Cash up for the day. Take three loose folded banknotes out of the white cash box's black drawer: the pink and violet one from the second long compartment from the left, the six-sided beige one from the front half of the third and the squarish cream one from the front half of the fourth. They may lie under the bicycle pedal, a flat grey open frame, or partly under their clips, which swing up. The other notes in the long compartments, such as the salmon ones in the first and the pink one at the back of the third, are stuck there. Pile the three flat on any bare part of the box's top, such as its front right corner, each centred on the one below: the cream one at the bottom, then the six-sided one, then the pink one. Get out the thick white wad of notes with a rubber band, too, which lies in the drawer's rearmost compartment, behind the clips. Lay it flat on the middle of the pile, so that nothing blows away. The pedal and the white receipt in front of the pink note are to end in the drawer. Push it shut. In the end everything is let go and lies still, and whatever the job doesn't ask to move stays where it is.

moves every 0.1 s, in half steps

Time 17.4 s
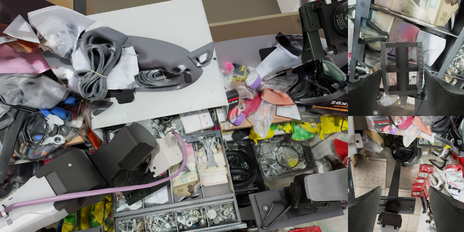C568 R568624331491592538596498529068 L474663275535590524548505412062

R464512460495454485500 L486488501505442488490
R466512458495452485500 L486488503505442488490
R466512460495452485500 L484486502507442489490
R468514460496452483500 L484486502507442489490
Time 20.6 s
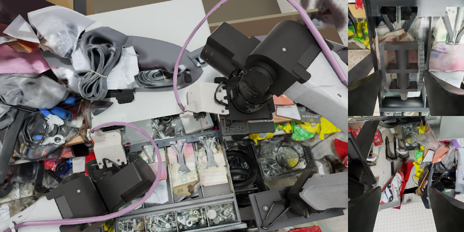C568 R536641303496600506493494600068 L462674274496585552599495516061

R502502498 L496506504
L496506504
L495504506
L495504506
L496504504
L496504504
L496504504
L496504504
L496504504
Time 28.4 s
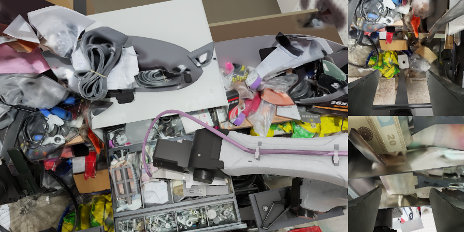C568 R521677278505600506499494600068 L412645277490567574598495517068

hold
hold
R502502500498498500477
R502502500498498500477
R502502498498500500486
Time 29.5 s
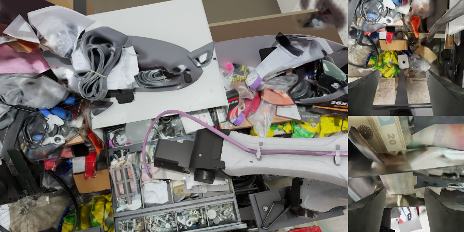C568 R521677279504600507497494600054 L412645277490567574598495517068

R504472484501502512490
R502462482503502514490
R498456480502504516490
R500450478502504516490
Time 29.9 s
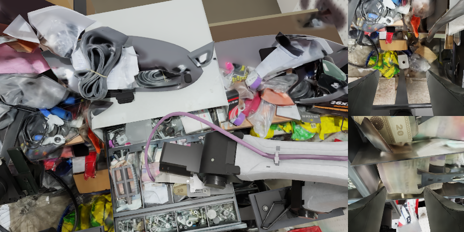C568 R521674277498600508495492600054 L412645277490567574598495517068

R498448478501506514490
R499442470501506514490
R498438460499508512490
R494448465497508514490
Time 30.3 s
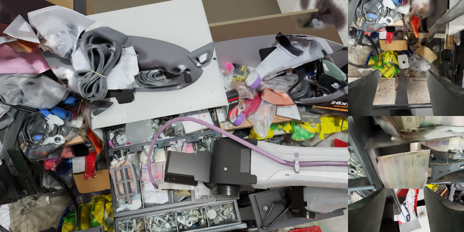C568 R523668274497599510494490599054 L412645277490567574598495517068

R490462477497510514490
R485472488497508512490
R485474490497506512490
R485474490497506512490
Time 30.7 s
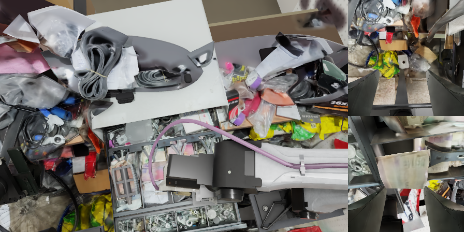C568 R523667272496599510496490599054 L412645277490567574598495517068

R485474490497506512490
R489478493499504510490
R492486495499502506490
R498494498
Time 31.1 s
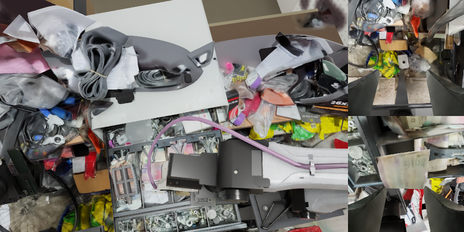C568 R521664272492599509499490600054 L412645277490567574598495517068

hold
hold
hold
R495462528
R490424557
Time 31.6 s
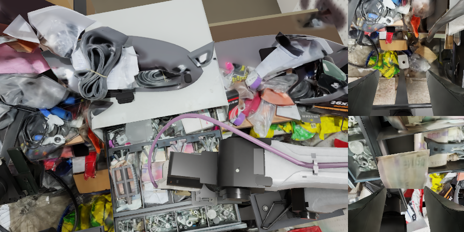C568 R522660273493599509500491600054 L412645277490567574598495517068

R477402580
R474404590
R477432586499492494490
R475454584497490494490
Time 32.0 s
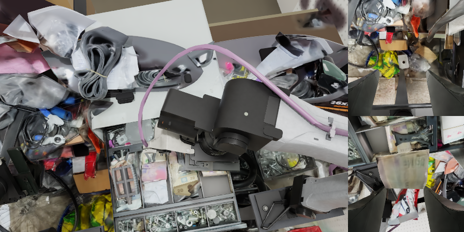C568 R519644285490599510503490599054 L412645277490567574598495517068

R476472576497490492490
R476488580497490494490
R473498584498492496490
R474506590498492496490
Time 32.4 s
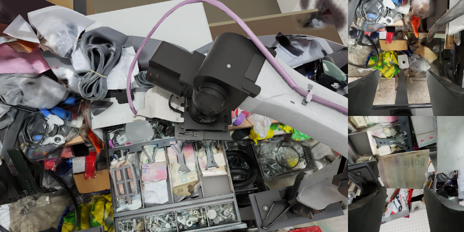C568 R514638299491599510502491600054 L412645277490567574598495517068

R483510565499492494490
R485514565499492494490
R486516573498494496490
R485520585500496496490
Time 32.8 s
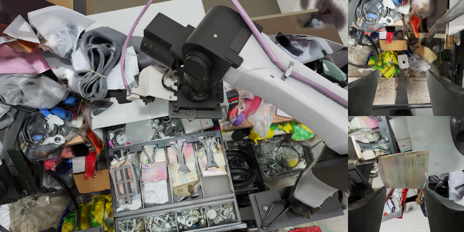C568 R511638310492599510502490599054 L412645277490567574598495517068

R500540576495496489490
R509550563492494485490
R514554554490494483490
R510546543491494487490
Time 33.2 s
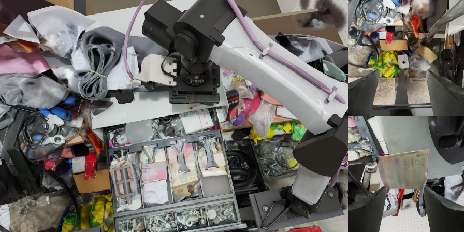C568 R513643318498600507501493600054 L412645277490567574598495517068

R513540532493496489490
R514536524495496493490
R514538520495496493490
R519542514493498491490
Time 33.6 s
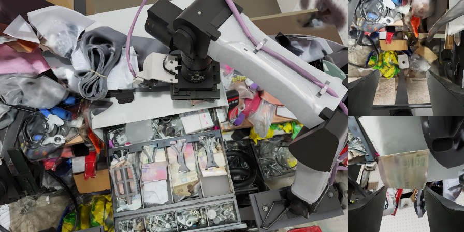C568 R514646321499600506500494600054 L412645277490567574598495517068

R519540510493498491490
R519538512495498493490
R519536512495498493490
R519532510495498493490
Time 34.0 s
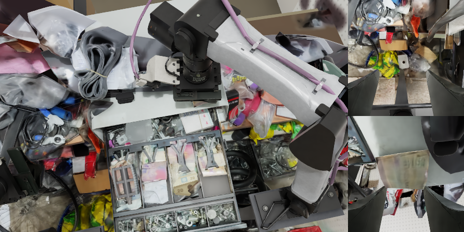C568 R515649322501600504500496600054 L412645277490567574598495517068

R515526508494498495490
R514522505496498496490
R512518505
R512516505
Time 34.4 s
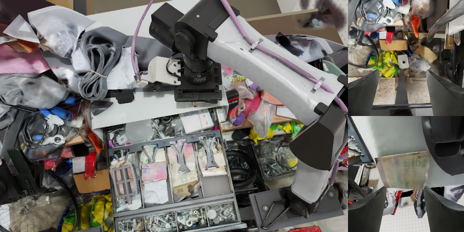C568 R516650322502600504499496600054 L412645277490567574598495517068

R510516505
R510516505
R510514505
R508508503
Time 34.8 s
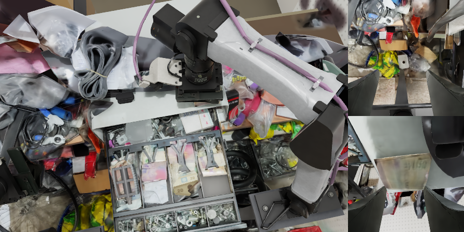C568 R517652323502600503499497600054 L412645277490567574598495517068

R504504502
hold
hold
hold
hold
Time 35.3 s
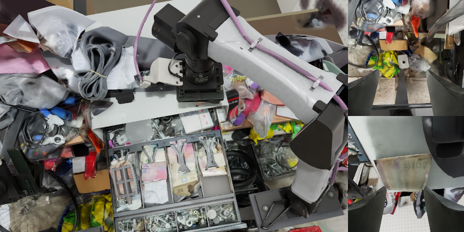C568 R517652323503600503499497600054 L412645277490567574598495517068

R500502500500500500514
R500502500500500500512
R500502500500500500509
hold
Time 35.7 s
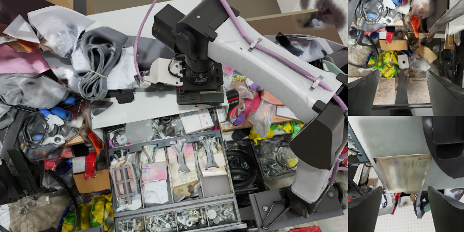C568 R517652323503600503499498600065 L412645277490567574598495517068

hold
hold
R495476491
R490452485504498502500
R472450465505496507500
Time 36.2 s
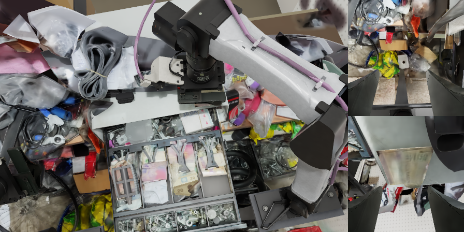C568 R517649322503600503498497600065 L412645277490567574598495517068

R456464445507494509500
R456474437505494507500
R459476429504494504500
R462480426504496502500
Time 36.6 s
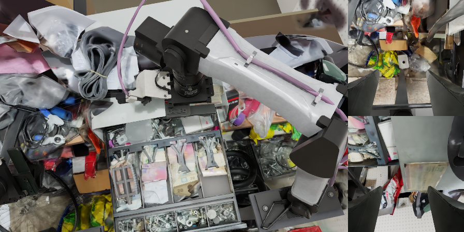C568 R509648313501600504492496600065 L412645277490567574598495517068

R458486417502494502500
R472486441
R476488441502500502500
R471490435502498500500
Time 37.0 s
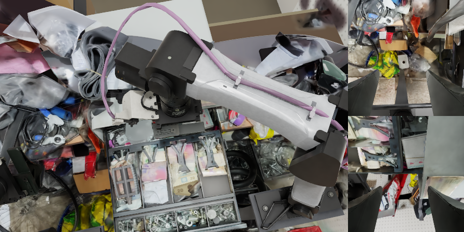C568 R503648303500600504487496599065 L412645277490567574598495517068

R462494418502496500500
R474494441
R482510446502502500500
R482526442
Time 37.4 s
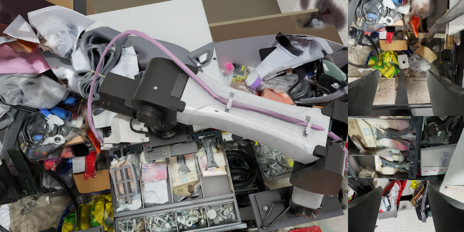C568 R499649293500600504484496599065 L412645277490567574598495517068

R483536432502500498500
R489540432
R497546437
R502546442504506500500
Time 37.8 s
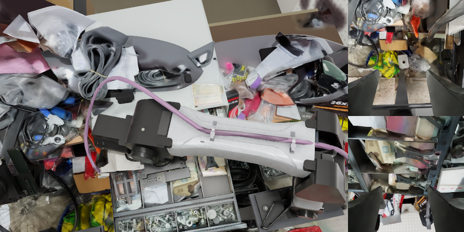C568 R496658283502600503481497598065 L412645277490567574598495517068

R505528456504506500500
R504520464504506502500
R501516470504506504500
R501514468504504504500
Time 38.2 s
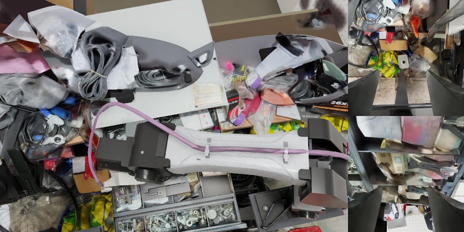C568 R497666276503600503483497598065 L412645277490567574598495517068

R501512472504504504500
R501506476504504504500
R500502480
R498500482
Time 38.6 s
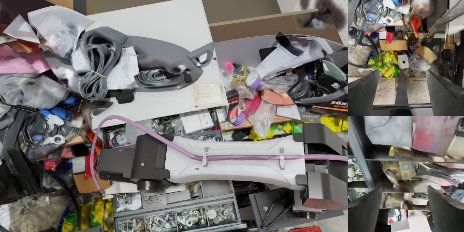C568 R497669274503600503483497599065 L412645277490567574598495517068

R498500482
R500502482
R500502482
R499496486
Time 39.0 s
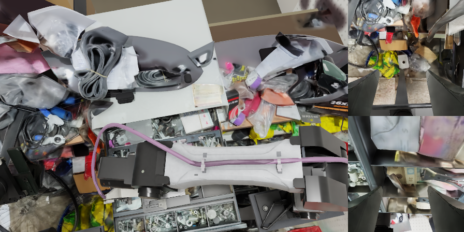C568 R497671271503600503484497599065 L412645277490567574598495517068

R499492490
R499490494
R499490494
R499488494
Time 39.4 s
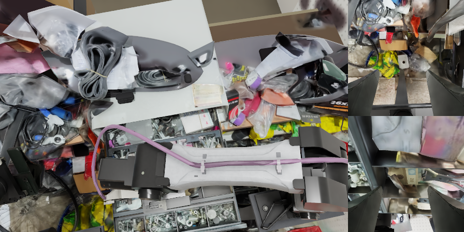C568 R497671271503600503484497599065 L412645277490567574598495517068

R498488496
R498490496
R498494500
hold
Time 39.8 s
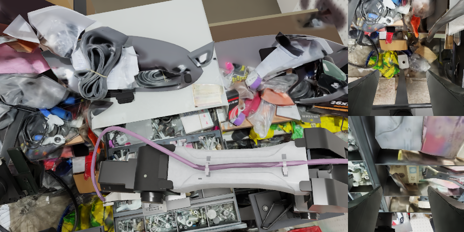C568 R497670270501600505484496599065 L412645277490567574598495517068

hold
hold
hold
R500510496500498500490
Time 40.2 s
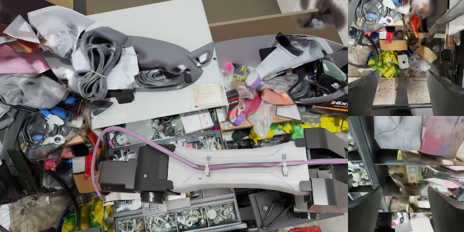C568 R496670270501600505484495599064 L412645277490567574598495517068

R503522490500496500490
R507534493500496498494
R508534497
R508528501
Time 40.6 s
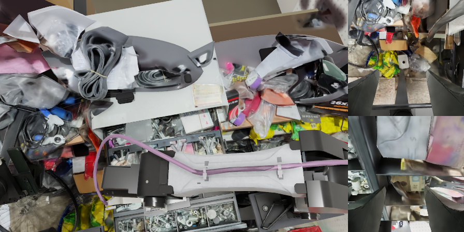C568 R497675269500600505483495598056 L412645277490567574598495517068

R506526503
R506524503
R506522505
R506522505
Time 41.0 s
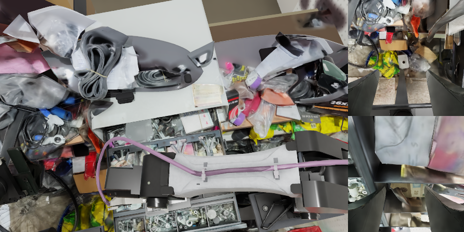C568 R497678269500600505483495598056 L412645277490567574598495517068

R505522507
R505524509
R507522509
R507518507499500494500
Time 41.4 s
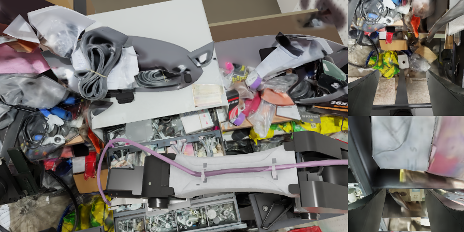C568 R496679270499600506483494598056 L412645277490567574598495517068

R508514505497500494500
R506514503497498494500
R506514503497498494500
R506514503497498494500
R506514503497500494500
R506512503
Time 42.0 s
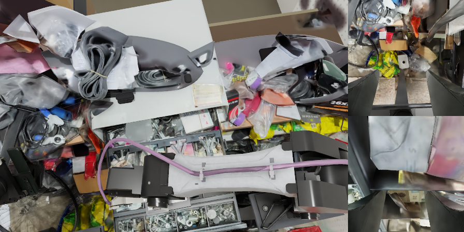C568 R497680270500600506483494598056 L412645277490567574598495517068

R506510501
R504506500
R504506500
R504506500
R504506500
R504506500
R504506500
R504506500
R504506500
R504506500
R504506500
R504506500500500498484
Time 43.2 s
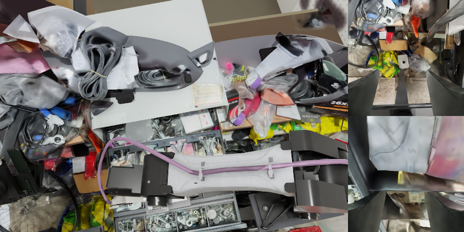C568 R497680270500600506483494598053 L412645277490567574598495517068

R504506500500500498484
R504506498500500498490
R502504498500500498491
R504504498500500498491
R502496498
R502486498500500502490
R498474498499500506490
R498462498501500508490
R496448496501500510490
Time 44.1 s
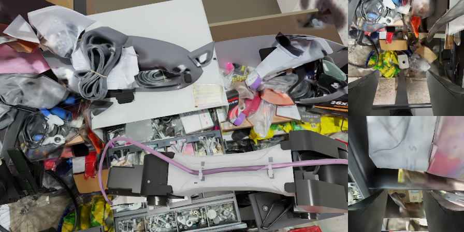C568 R498680270501600506482495598050 L412645277490567574598495517068

R490434495501500514490
R488418495500502516490
R488408495502502518490
R486422495502502518490
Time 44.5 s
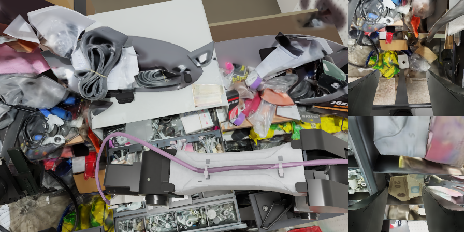C568 R498674270501600505482495598050 L412645277490567574598495517068

R486440495502502516490
R488454495502502516490
R486460497502502516490
R486460497502502516490
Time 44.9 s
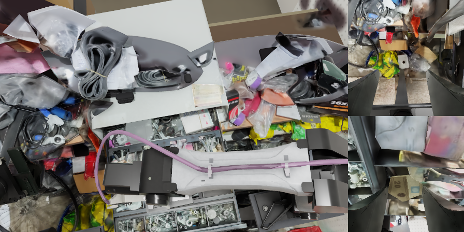C568 R498672270501600505482495598050 L412645277490567574598495517068

R486460497502502516490
R486464497501502514490
R490476497501502510490
R494490497
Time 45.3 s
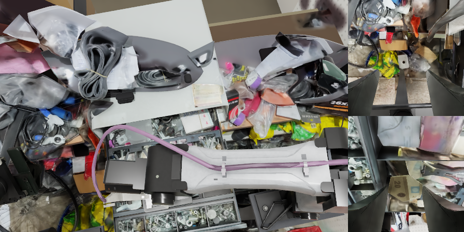C568 R496667270494600506484494598050 L412645277490567574598495517068

hold
hold
hold
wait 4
R503466526
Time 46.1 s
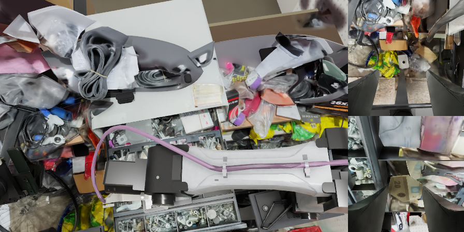C568 R497666270494600505484494598050 L412645277490567574598495517068

R507428551
R500404572
R499400584
R503428583500494502490
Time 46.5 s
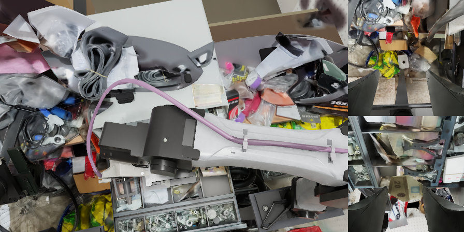C568 R498648280492599507487492599050 L412645277490567574598495517068

R505458583498492498490
R508484573497492492490
R512498576495492491490
R516504578494492495490
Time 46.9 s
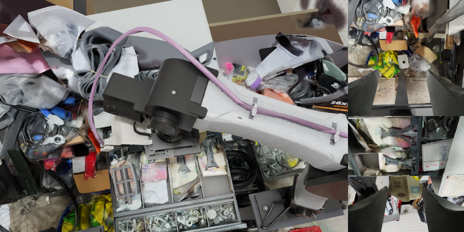C568 R501642293493600507487492599050 L412645277490567574598495517068

R521508585494492495490
R523510585494492495490
R523512585496490498490
R523512585496490498490
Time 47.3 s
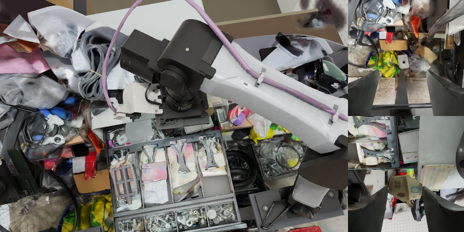C568 R505641307493599507487492599050 L412645277490567574598495517068

R520524579494490495490
R515534568493492493490
R510540555491492493490
R508536543491492493490
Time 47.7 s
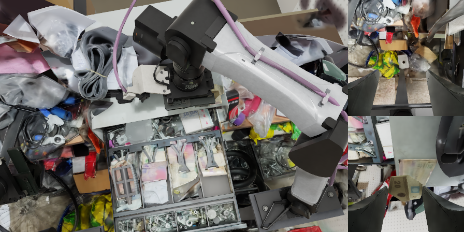C568 R509643317496600506486493599050 L412645277490567574598495517068

R503536530492494495490
R502538520492494497490
R501540514492496497490
R505546511490498495490
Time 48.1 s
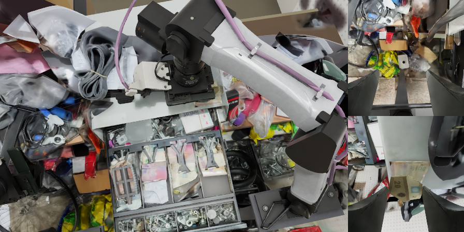C568 R509645320495600506484493598050 L412645277490567574598495517068

R507546509491498493490
R507546509491498493490
R507546509491498493490
R507544509491500493490
